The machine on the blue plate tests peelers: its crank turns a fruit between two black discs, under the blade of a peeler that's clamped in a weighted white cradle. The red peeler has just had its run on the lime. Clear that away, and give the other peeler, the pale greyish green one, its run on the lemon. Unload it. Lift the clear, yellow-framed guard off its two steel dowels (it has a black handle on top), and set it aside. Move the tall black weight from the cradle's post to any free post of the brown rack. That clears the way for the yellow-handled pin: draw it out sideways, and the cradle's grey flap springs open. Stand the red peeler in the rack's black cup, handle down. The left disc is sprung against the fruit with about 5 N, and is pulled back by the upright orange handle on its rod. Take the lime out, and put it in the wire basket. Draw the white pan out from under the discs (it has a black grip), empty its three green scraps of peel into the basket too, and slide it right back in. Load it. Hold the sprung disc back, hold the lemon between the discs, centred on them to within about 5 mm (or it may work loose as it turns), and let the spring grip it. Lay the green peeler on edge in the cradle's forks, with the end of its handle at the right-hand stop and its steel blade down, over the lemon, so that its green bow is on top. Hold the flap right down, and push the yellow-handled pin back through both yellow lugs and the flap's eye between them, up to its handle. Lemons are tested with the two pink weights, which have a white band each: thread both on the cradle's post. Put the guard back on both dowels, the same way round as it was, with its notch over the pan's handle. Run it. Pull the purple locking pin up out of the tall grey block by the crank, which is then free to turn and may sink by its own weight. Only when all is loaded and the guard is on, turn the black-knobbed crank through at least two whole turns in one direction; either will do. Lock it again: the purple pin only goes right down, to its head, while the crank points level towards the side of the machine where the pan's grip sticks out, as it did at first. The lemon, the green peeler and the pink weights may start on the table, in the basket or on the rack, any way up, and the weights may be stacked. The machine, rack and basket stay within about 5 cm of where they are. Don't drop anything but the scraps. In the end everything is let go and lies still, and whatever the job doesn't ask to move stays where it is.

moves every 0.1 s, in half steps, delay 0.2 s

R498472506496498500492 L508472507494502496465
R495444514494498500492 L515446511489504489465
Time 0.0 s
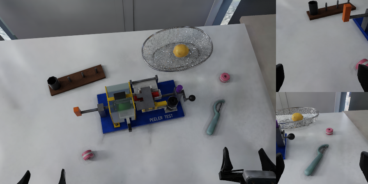C567 R582681277505525597600498496100 L431693264495548587600507502100

R492422526490496499500 L519432517485504489478
R490414533488496501500 L521434521483504487500
R492430534488496501500 L521452519485504487500
R496448532490498499500 L519466517487504489500
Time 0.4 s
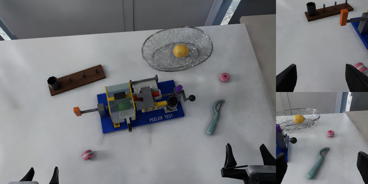C567 R581671280503529596600498498092 L433684266498555584600503500066

R496454538488498499500 L523464524485504491500
R493450546486498499500 L528456532483502491500
R487438573484494499500 L540438557477498488500
R482430595480492499500 L547428579473492490500
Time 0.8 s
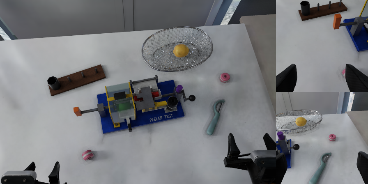C567 R580663286502536593600498499092 L436678269505562578600497496066

R476436623478492499500 L563430604472488494500
R471444636476492500500 L581440615474486496500
R468468648476492500500 L599460619478486499500
R468484652476494498500 L607476615482484501500
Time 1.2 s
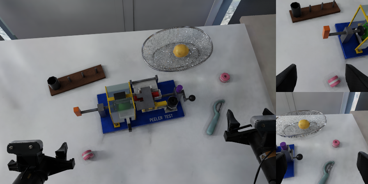C567 R577652304498547588600498503092 L446667284505573568600493501066

R466506652478494499500 L619494606486482503500
R462526650478494501500 L626508598490482505500
R463538644480494499500 L627518582496482506500
R463552642480494499500 L626524570500484506500
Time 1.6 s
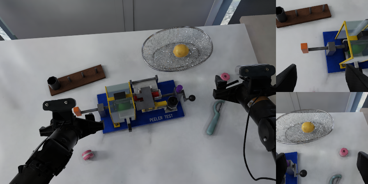C567 R571653329495559580600498507092 L465666303498580560599495509066

R461568634480494499500 L605526549502486506500
R460578628480494499500 L586522536504488504500
R458590618482494499500 L559516522504490502500
R459598612482494499500 L545512515504492502500
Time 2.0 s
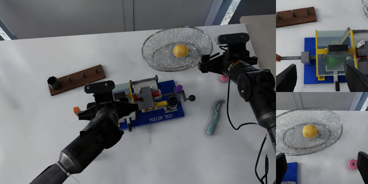C567 R565664352494568573599498511092 L484671313492580559599498516066

R459608600482494501500 L524510508
R460614594482494501500 L510510501500498504500
R461614578484494499500 L500506498
R464612566486494499500
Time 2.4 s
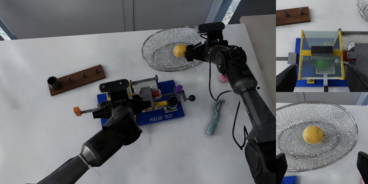C567 R559683369492576565599499514092 L489673315490580560598499518066

R471590548490494499500
R476570536492496499500
R482552523494498500500
R489540515494498500500
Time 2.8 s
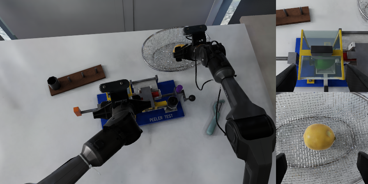C567 R554701378491581558599499517092 L489673315489580560598499518066

R493524508
R496508504
R496498502
R496492504
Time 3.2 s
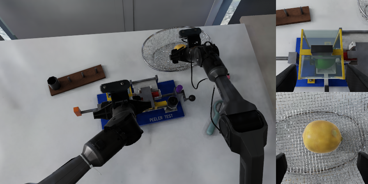C567 R553707379491583555598499517092 L489674315489580560598500518066

R496492504
R496492504
R496496502
hold
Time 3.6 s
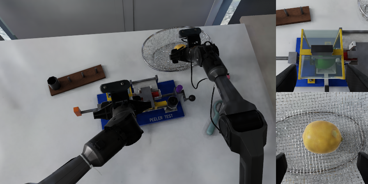C567 R553706380491582556598499517092 L489674315489580560598500518066

hold
hold
hold
hold
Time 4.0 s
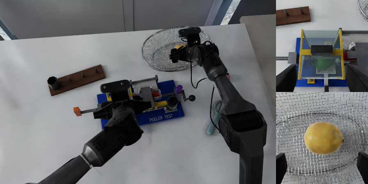C567 R552706380490582556598499518092 L489674315489579560598500518066

hold
R499506514502504500500 L497512514
R496514530502508500500 L492524528
R495530542502512500500 L489538541500498500500
R497546546500514500500 L489546553
R500548538498512498500 L491546550
R502546530498508498500 L495540544
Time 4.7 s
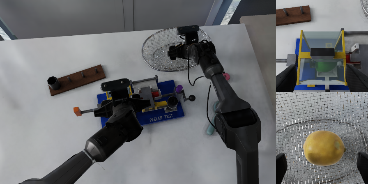C567 R551710386492581558599501513092 L488679319487580559598501519066

R505540520498504498500 L498530534
R507534516498504498500 L498524528
R507520510 L499512518
R508510505 L499504512
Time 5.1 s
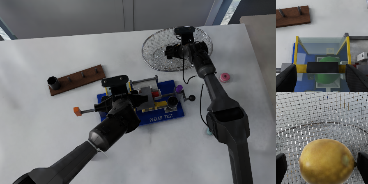C567 R550718390494582556599501511092 L487685324487580558598502519066

R508500503 L499498508
R508496503 L500498506
R508496503 L500498506
R508498501 L500498504
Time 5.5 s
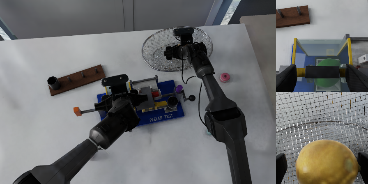C567 R550719390494583556599501510092 L487686325487580559598501519066

R506498500
R504498500
hold
hold
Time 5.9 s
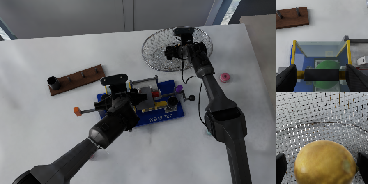C567 R551719390495583556600500509092 L487686326488580559598500519066

hold
R502498500500500500492 L500500500502498500492
R502498500500500500492 L500500500502498500492
R502498500500500500485 L500500498500498500485
R502498500500500500485 L500502498500500500485
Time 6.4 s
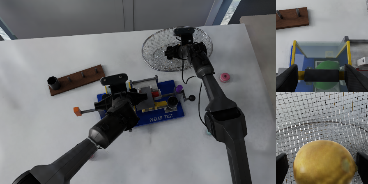C567 R551719390495583556600500509085 L487686326488579560598500520059

R502498500500500500485 L500502498498500500485
R500498500500500500485 L500502498498500500485
R500500500500500500485 L500502498500500500485
R500500500500500500485 L500502498500500500485
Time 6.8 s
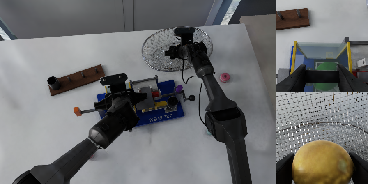C567 R551719390495583556600500509066 L487685326488579560598500520040

R500502500500500500485 L500502498500500500492
R500500500500500500485 L498502498500500500492
R500500500500500500492 L498502498500500500492
R500500500500500500492
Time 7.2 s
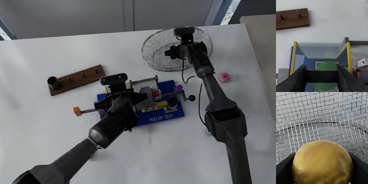C567 R551719390495583556600500509062 L487685326488579560598500520040

R502482494498500500492 L500490502
R503466488 L502480502500498498490
R508440468 L502470502
R511418453 L504460502
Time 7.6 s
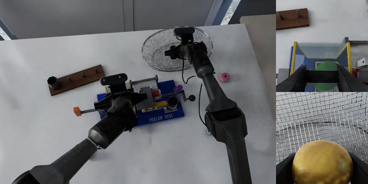C567 R551718389496584555600499509062 L487685326488579560598500519040

R523410425498500500490 L498452498500500500490
R534410406498500502490 L494448494498500500490
R552434385494498502490 L455454487
R564460374492498501490 L415462478
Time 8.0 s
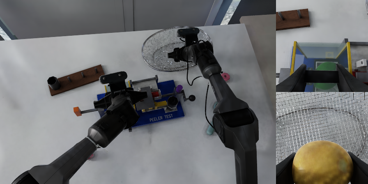C567 R555707376497587550600498509062 L487683326488580559598500520040

R574502383492500501490 L378474472
R581534393494502502490 L357486475
R564562444498504502490 L361484479504504500490
R547578489500504502490 L365480479506506498490
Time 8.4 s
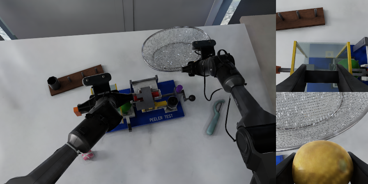C567 R567705354497590543600499509062 L469680320485582555597502522040

R521572515 L367478481508506499490
R507566518 L367478481508506497490
R499552514 L369480483508504497490
R497540514 L367482485508504499490
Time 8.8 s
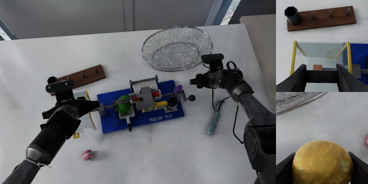C567 R573717352498591542600499508062 L444681315486583555597502522040

R497520516 L366484495510498499490
R497506514506500502490 L364484503512494501490
R497500512 L369494510512492501490
R497498512 L375500512512490501490
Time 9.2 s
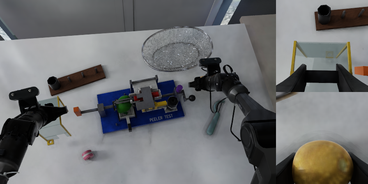C567 R573722352497591542600499508062 L421682311485583553597501525040

R499500510 L413520514510494501490
R499500508 L447536517508496503490
R499500508 L477532521510500503490
R500500506 L488520525512500503490
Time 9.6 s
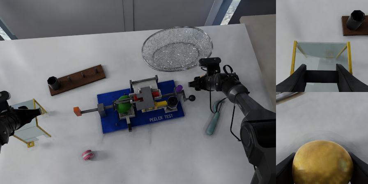C567 R572721353497590543600499509062 L404687310483583553595500531040

R500500504 L492504524510502503490
L495502516506502502490
L497500510
L497500508
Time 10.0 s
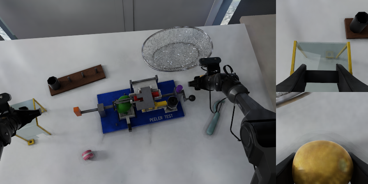C567 R572722353497590544600500508062 L404689312482580557595500530040

L497500508
L497500508
L497500508
L500500506
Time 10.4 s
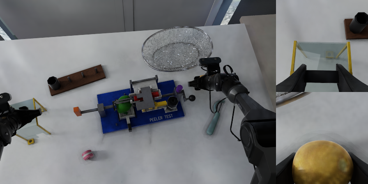C567 R572722353497590544600500508062 L403689312482580557595500530040

L500500506
L500500506
hold
hold
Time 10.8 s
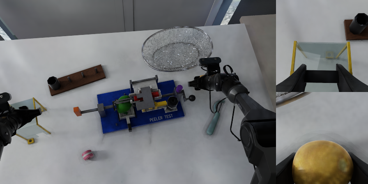C567 R572722353497590544600500508062 L403689313482580558595500530040

hold
hold
R500500502500500500531 L500500498500500500521
R500500502500500500531 L500500498500500500521
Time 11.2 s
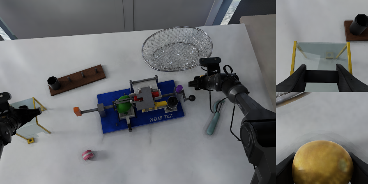C567 R572722353497590544600500508062 L403689313482580558595500530040

R500500500500500500521 L500500498500500500515
R500504496 L500496498
R500506496 L500496498
R500506496
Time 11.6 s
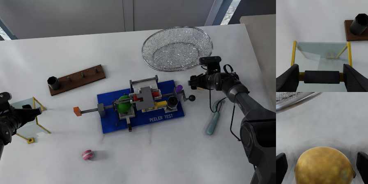C567 R572721354496589545600500508092 L403690313482580558595500530059

R500504496
R501490480496500500500 L505478484
R502474464 L510458471
R503448456494494498500 L542444469500510500500
R503428456494486496500 L570442474498522502500
R501424460495464488500 L615460491494542502500
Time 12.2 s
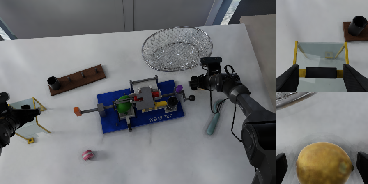C567 R573717351496590544600500509092 L405684311482579559596500529059

R499428460493444482500 L644476505492558503500
R497438456491430479500 L661490514490568503500
R497442454491424479500 L669496515488570501500
R495442454493422484500 L669500515488570501500
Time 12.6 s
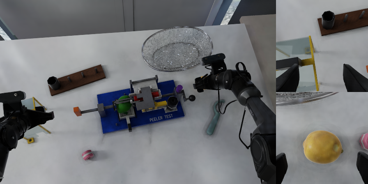C567 R573706346493591541594493533092 L425679311497581559600502501059

R495442454495422486500 L669506515486570501500
R495444456497426488500 L669508515486568501500
R495448458499430492500 L670508513488568501500
R494460462500442494500 L670510511490566501500
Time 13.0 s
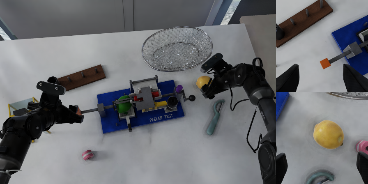C567 R574697340484593533571487569092 L452679315519584551593502463059

R494468466500452498500 L668510511492566501500
R494482476498470500500 L668512511494564500500
R495492482496484500500 L668512509494562500500
R495496490498494500500 L668512507496560498500
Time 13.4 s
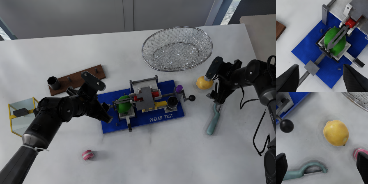C567 R574692336478593528548485586092 L480681318535586538573501432059

R495496492 L666514507498560496500
R496496494 L658514506502556494500
R496496494 L648514504505554492500
R496498494 L620514500502544494500
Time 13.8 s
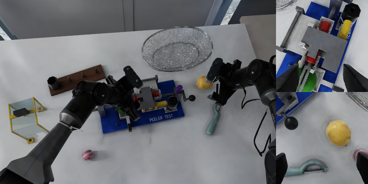C567 R574691335477593528547486587092 L507683322546585525547500412059

R496496494 L596516498502536494500
R496498494 L567518494500524498500
R496498494 L549522493498518498500
R496500496 L529516492496512500500
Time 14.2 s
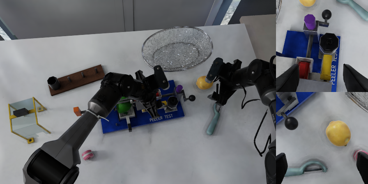C567 R574691335477593528547485587092 L524686324553583517528502404059

R496502496 L515508491496508500500
L509500491
L507498490
L507498490
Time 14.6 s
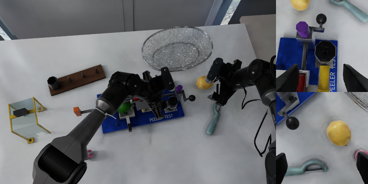C567 R574691335477593527547486587092 L526689324554583514524501403059

L505500490
L505500492
L504500496
L502500498
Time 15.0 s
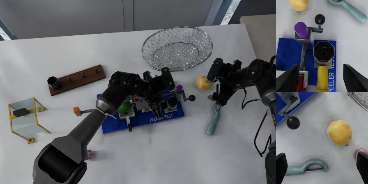C567 R574691334477593527547486587092 L527688323554583513523500403059

hold
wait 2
L516512505502500498491
L533526510502498496491
L545540513504498496494
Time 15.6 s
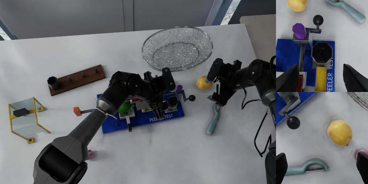C567 R574691334477593527547486587092 L527689323554583512522500403056

L547548515
L537546512502498498500
L525542510
L513524509
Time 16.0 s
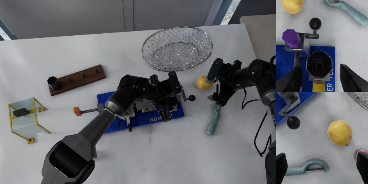C567 R574691334477593527547486587092 L534697323555583512521500402051

L507508510
L503500508
L501498508
L501498508
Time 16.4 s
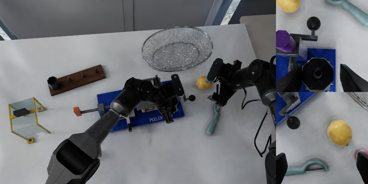C567 R574691334477593527547486587092 L536700323555583512522499402051

L501498508
L502498506
L500498504
hold
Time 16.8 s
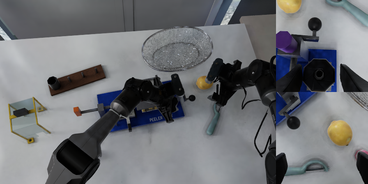C567 R574691334477593527547486587092 L536700324555582513522500403051

hold
hold
R500500500500500500460 L500500500498500502460
R500500500500500500460 L500500500498500502460
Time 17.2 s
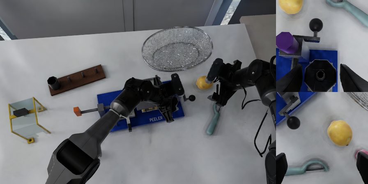C567 R574691334477593527547486587092 L536700324555582513522501403051

R500500500500500500460 L498500500498500502463
R500500500500500500469 L498502498498500502465
R500500500500500500481 L498502498498500502465
R500500500500500500493 L498500498500500502465
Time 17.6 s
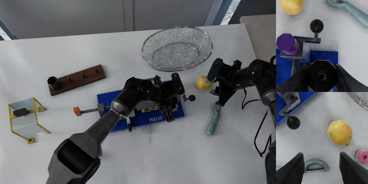C567 R574691334477593527547486587034 L536700325555582513523500403036

hold
hold
hold
L500490500
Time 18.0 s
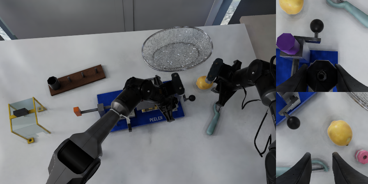C567 R574691334477593527547486587028 L536700325555582513523500403036

L500478502502502498490
L500468502
L502460502
L500450500
L500442502
